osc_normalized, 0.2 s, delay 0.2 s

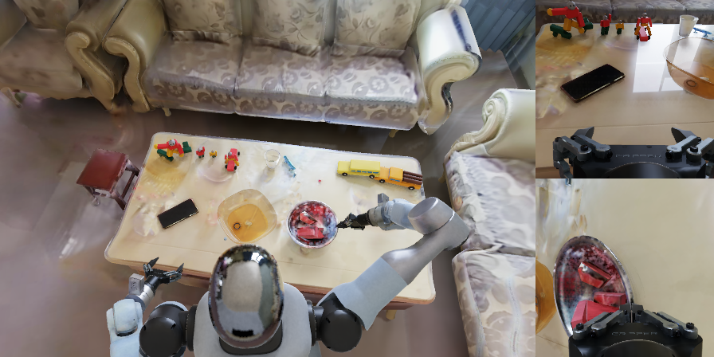R 426 -357 78, 17 58 -80, -22 -77 -60, 2. L 287 322 120, 76 -23 -60, -26 -96 4, 103. Camera -102 -27 1331, 53 -3 -85, -3 -100 1

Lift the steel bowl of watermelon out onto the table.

[-0.001, -0.004, -0.030, -0.002, 0.001, 0.004, 1.00, 0.000, 0.000, 0.000, 0.000, 0.000, 0.000, -1.00]
